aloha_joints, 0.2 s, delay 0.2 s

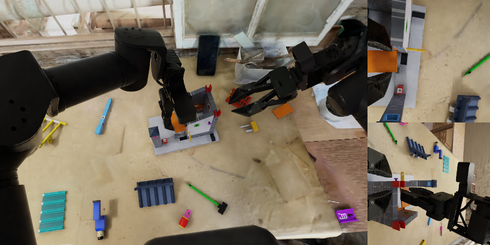R joints -54 -61 45 -97 -44 15 79, 436 -148 190, -15 86 -49, 99 17 1, 24. L joints 70 165 56 -73 28 -28 -71, 434 13 73, -24 -6 -97, -26 96 0, 38. Camera 164 16 718, 40 -3 -91, -7 -100 0
[1.222, 2.884, 0.973, -1.282, 0.493, -0.497, -1.248, 0.40, -0.938, -1.070, 0.793, -1.692, -0.776, 0.269, 1.371, 0.25]

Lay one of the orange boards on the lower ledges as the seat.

[1.220, 2.898, 0.975, -1.278, 0.492, -0.491, -1.247, 0.25, -0.938, -1.070, 0.793, -1.692, -0.776, 0.269, 1.371, 0.25]
